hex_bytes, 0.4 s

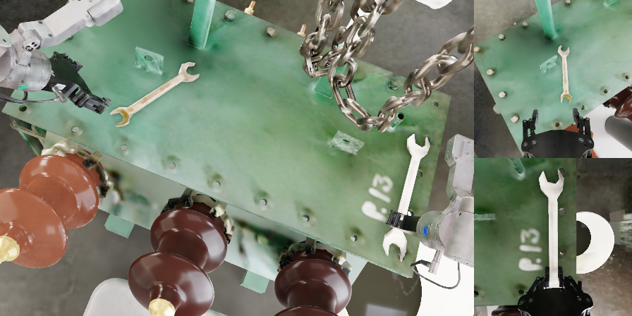R 411 829 168, 9 97 24, 94 0 -35, 16. L -129 746 360, 37 88 31, 64 0 -77, 69. Camera 849, 14 94 31, 99 -14 0

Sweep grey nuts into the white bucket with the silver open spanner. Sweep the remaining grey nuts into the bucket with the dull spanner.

7EE800827800800800FFF800800800800800800000
